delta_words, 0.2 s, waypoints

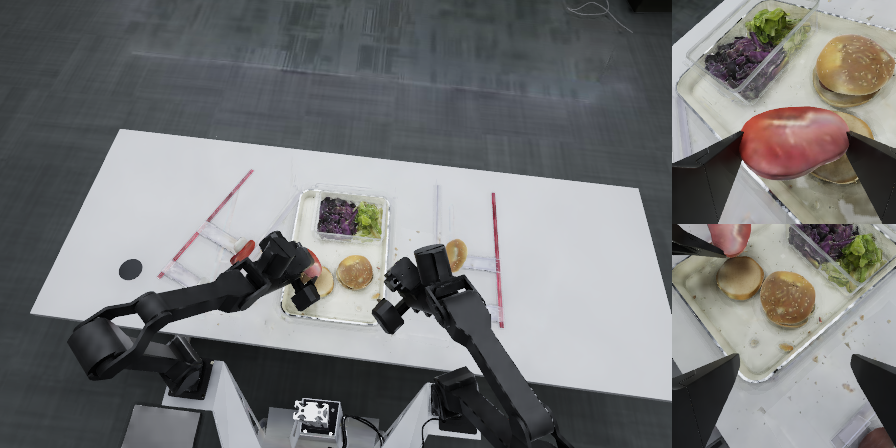R 148 860 289, -36 83 42, 73 -2 68, 85. L -57 917 370, 49 70 52, 54 23 -81, 74. Camera 999, 2 89 46, 100 -2 0

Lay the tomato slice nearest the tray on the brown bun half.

R tipaway 0 open 1 L right 13 up 2 near 15 tipnear 3 ccw 3 tipright 9 close 2
